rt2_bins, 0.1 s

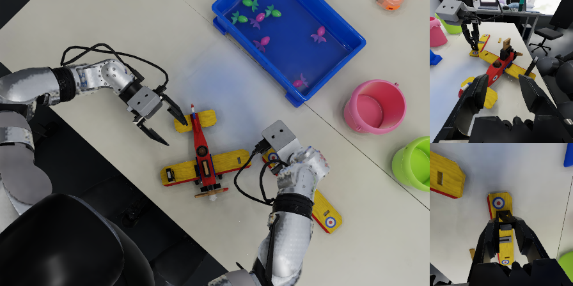R 347 -141 47, 3 15 -99, 98 -20 0, 28. L 234 76 96, -3 -94 -34, -100 2 1, 49. Camera 192 -68 905, 10 8 -99, 65 -76 0

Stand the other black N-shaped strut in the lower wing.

0 126 128 128 128 127 118 255 128 128 128 128 128 128 103
